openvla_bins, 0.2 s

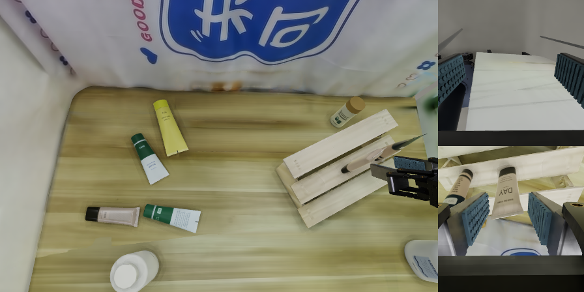R 314 39 481, -19 -12 97, -95 28 -15, 42. L -520 230 95, -10 6 99, -9 -99 5, 84. Camera 665, 5 -32 -94

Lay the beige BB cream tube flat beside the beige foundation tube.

125 125 136 135 125 129 183 128 128 128 128 128 128 255
